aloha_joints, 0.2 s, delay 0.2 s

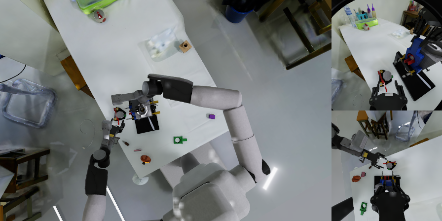R joints 94 15 -100 -62 77 50 36, 518 81 218, 4 54 -84, 91 -37 -19, 20. L joints -79 63 108 -94 -75 16 -9, 512 206 92, 51 -48 -71, -68 -73 0, 56. Camera 352 -34 1318, 5 -2 -100, -55 -84 -1
[-1.371, 1.102, 1.890, -1.648, -1.306, 0.285, -0.162, 0.80, 1.634, 0.266, -1.748, -1.085, 1.344, 0.867, 0.634, 0.28]

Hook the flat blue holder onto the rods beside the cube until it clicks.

[-1.371, 1.102, 1.890, -1.648, -1.306, 0.285, -0.162, 0.79, 1.636, 0.308, -1.732, -1.237, 1.374, 0.883, 0.452, 0.00]
